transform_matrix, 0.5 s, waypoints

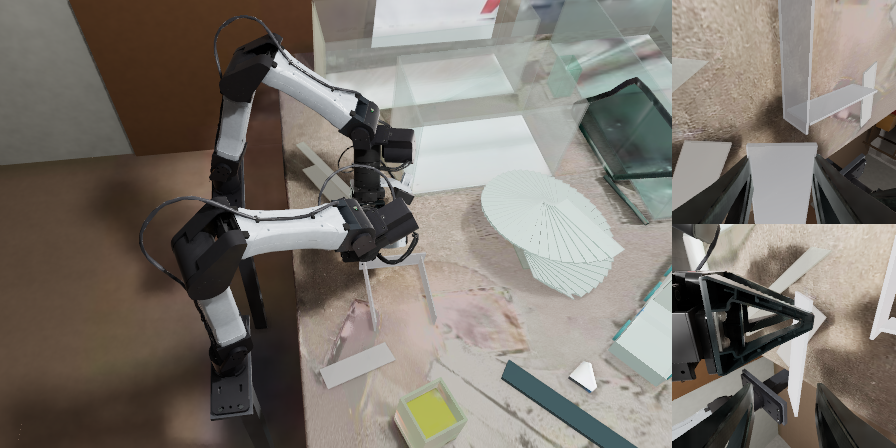R 274 -24 144, 2 70 -71, -1 -71 -70, 44. L 312 24 86, -6 -57 -82, -3 -82 57, 42. Camera 159 -673 1082, 7 58 -81, 99 -12 0
right matrix: 1.000 -0.011 0.019 0.274 -0.021 -0.710 0.704 -0.024 0.006 -0.704 -0.710 0.144; gripper: 0.044
left matrix: 0.997 -0.034 -0.062 0.312 -0.064 -0.820 -0.569 0.024 -0.032 0.572 -0.820 0.086; gripper: 0.042

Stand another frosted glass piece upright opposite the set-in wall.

right matrix: 1.000 -0.030 -0.004 0.272 -0.019 -0.718 0.696 -0.012 -0.024 -0.695 -0.718 0.124; gripper: 0.039
left matrix: 1.000 0.011 -0.024 0.323 -0.009 -0.711 -0.703 0.006 -0.025 0.703 -0.710 0.118; gripper: 0.031
